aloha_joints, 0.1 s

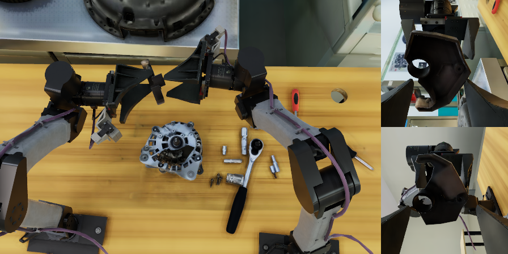R joints 28 113 70 43 -59 90, 343 55 235, 5 100 -1, -1 -1 -100, 87. L joints -6 90 40 49 81 89, 340 109 237, 5 -100 0, -2 0 -100, 67. Camera 1 -24 956, 32 3 -95, 10 -100 0
[-0.112, 1.563, 0.706, 0.847, 1.406, 1.561, 0.77, 0.483, 1.978, 1.215, 0.754, -1.036, 1.571, 1.00]

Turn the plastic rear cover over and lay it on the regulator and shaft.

[-0.112, 1.563, 0.706, 0.847, 1.406, 1.561, 0.30, 0.511, 1.959, 1.194, 0.740, -0.972, 1.566, 1.00]
